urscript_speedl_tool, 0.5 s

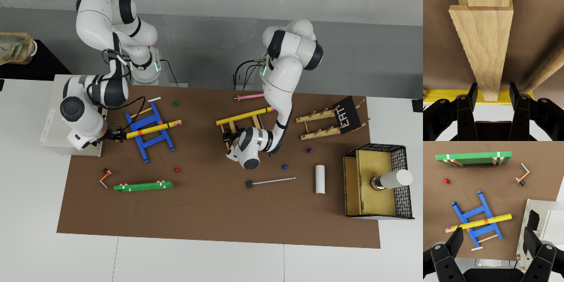R -401 1082 305, -1 100 -1, -100 -1 -4, 87. L 106 1434 468, -18 70 68, -96 1 -27, 51. Camera 1449, 0 96 27, 100 0 0

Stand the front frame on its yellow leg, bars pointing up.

speedl(in_tool([0.000, 0.000, 0.000, 0.00, 0.00, 0.00]), a=5) # right
rq_move(1) # right
speedl(in_tool([0.004, 0.000, 0.004, 0.00, 0.00, 0.00]), a=5) # left
rq_move(111) # left
